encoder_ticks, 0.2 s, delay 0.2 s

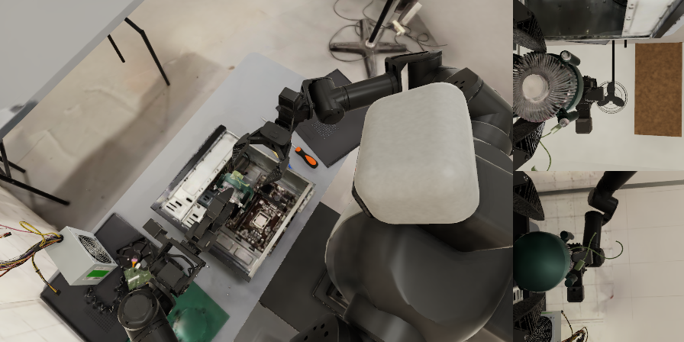R joints -23 -53 51 -110 -51 -10 45, 338 21 310, 1 100 3, 100 -1 -5, 92. L joints -21 52 -29 -89 125 72 -18, 341 67 290, 0 -100 0, 0 0 100, 85. Camera 179 203 985, 20 -29 -93, -82 -57 0
1787,1441,2631,793,1469,1930,2560,92,1804,2636,1723,1031,3475,2865,1838,85

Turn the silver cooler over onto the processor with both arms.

1763,1441,2639,782,1497,1939,2542,92,1804,2636,1723,1031,3475,2865,1838,43
